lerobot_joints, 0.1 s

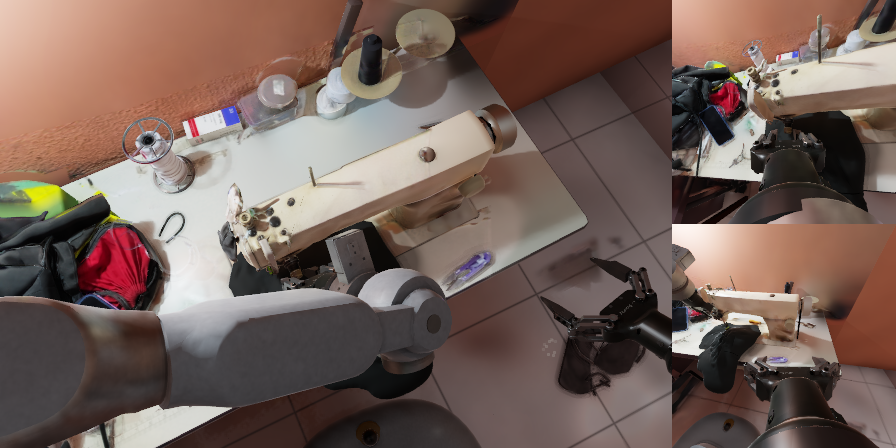R joints -121 72 71 134 21 -33 -37, 298 -344 173, 77 21 -60, 26 -97 -1, 102. L joints 152 81 -87 -103 -156 -17 -81, 451 44 126, 46 31 -83, 12 -95 -29, 38. Camera 271 37 878, 30 -11 -95, -34 -94 0
{"right_j1.pos": -120.9, "right_j2.pos": 71.6, "right_j3.pos": 70.9, "right_j4.pos": 134.4, "right_j5.pos": 20.6, "right_j6.pos": -33.3, "right_j7.pos": -36.7, "right_grip.pos": 100, "left_j1.pos": 152.4, "left_j2.pos": 81.0, "left_j3.pos": -86.9, "left_j4.pos": -103.1, "left_j5.pos": -155.8, "left_j6.pos": -17.1, "left_j7.pos": -81.2, "left_grip.pos": 37}

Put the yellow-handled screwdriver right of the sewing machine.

{"right_j1.pos": -120.9, "right_j2.pos": 71.6, "right_j3.pos": 70.9, "right_j4.pos": 134.4, "right_j5.pos": 20.6, "right_j6.pos": -33.3, "right_j7.pos": -36.7, "right_grip.pos": 100, "left_j1.pos": 152.5, "left_j2.pos": 81.2, "left_j3.pos": -87.0, "left_j4.pos": -103.0, "left_j5.pos": -155.9, "left_j6.pos": -17.1, "left_j7.pos": -81.2, "left_grip.pos": 38}
